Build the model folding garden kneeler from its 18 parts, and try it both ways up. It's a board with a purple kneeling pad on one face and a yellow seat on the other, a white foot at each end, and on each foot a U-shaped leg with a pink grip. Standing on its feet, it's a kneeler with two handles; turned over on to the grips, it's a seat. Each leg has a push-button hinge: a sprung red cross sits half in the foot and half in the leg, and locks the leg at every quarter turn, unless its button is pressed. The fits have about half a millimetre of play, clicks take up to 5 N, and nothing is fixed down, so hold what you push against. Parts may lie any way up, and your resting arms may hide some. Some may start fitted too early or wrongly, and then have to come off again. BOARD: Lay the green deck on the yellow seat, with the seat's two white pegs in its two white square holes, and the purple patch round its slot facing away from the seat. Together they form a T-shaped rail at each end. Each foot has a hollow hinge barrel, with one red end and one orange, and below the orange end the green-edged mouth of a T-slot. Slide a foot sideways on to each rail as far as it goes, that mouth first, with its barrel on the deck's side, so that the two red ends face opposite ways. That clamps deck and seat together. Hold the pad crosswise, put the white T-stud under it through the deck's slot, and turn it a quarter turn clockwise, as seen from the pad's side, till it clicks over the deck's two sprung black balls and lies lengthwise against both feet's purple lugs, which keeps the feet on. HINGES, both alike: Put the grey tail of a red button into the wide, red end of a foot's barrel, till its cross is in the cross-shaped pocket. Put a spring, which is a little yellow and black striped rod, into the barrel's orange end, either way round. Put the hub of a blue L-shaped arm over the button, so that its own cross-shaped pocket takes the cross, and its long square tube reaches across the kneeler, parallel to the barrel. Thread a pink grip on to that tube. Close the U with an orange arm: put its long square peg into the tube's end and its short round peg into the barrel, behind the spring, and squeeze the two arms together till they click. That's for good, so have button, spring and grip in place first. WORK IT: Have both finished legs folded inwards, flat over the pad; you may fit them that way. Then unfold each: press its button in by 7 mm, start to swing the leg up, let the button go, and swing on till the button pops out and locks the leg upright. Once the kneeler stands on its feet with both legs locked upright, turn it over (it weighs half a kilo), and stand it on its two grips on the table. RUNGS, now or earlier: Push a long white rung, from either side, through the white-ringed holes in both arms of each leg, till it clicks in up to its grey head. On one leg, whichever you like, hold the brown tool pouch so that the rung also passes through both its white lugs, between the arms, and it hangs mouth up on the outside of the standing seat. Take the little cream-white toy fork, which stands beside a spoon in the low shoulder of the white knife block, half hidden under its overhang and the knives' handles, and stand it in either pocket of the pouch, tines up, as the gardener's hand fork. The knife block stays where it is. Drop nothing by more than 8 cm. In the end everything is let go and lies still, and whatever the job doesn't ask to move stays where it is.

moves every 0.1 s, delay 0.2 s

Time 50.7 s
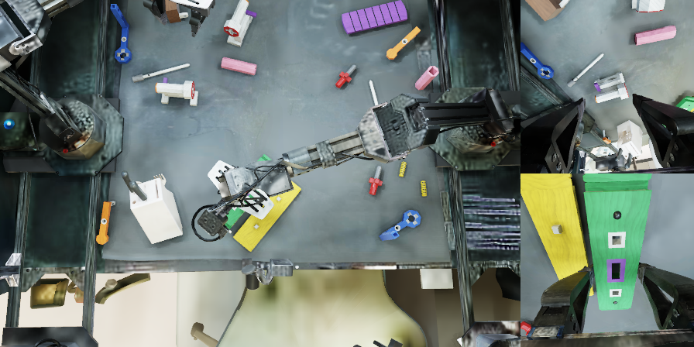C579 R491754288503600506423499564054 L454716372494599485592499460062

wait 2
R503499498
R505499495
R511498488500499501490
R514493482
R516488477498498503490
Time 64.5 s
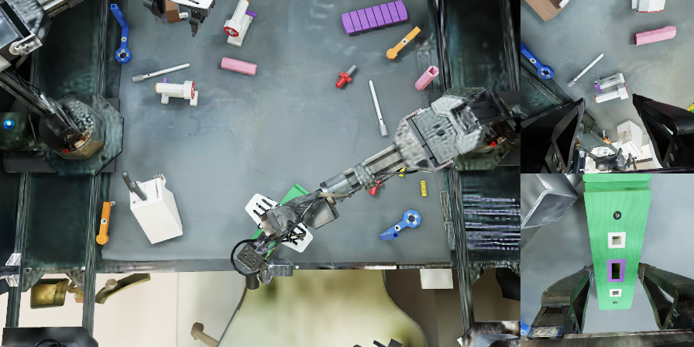C579 R510757271502600505422498562054 L454716372494599485592499460062

R500509501
R501509501
R501509501
R501509502
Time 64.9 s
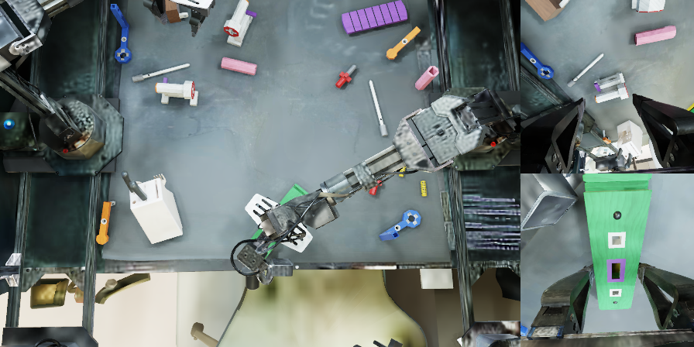C579 R510757271501600505422498562054 L454716372494599485592499460062

R501508502
R501508502
R501508502
R501507502
R500505501
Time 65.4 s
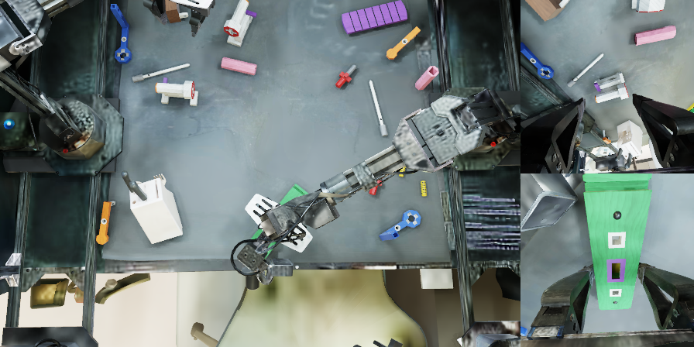C579 R510758271501600505422498562054 L454716372494599485592499460062

R500504501
R501503501
R500500500
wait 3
R500501500500500500514 L503501500501504500500
R500501501500500500510 L506505499501507500500
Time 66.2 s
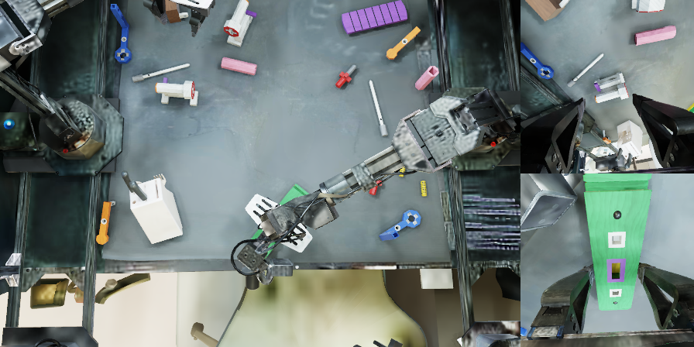C579 R510758271502600505422498562054 L454716372494599485592499460062

R500501500500500500509 L513509498500514498500
R500498501 L519513497500519498500
R499497500 L522515497501521497485
R499497500 L523514497501522497485
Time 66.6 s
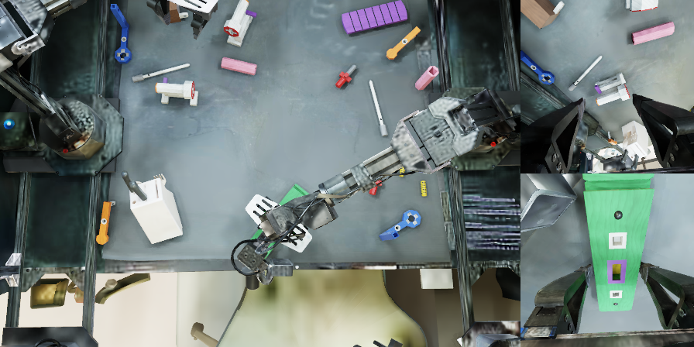C579 R510759271502600505422499562062 L456718372494599486587498451062

R499497500 L524514497501523496492
L524514497501523497500
R499497500 L524514497502522497500
R499497500 L524514496502522497500
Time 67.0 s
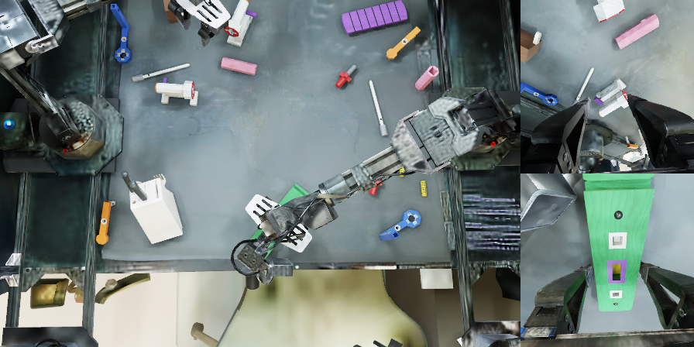C579 R510759271503600505422499562062 L463723371494599488570496429048

R500498499 L524514496501523496500
R500498499 L524514497501523496500
L524514497501522496500
L525513497501522496500
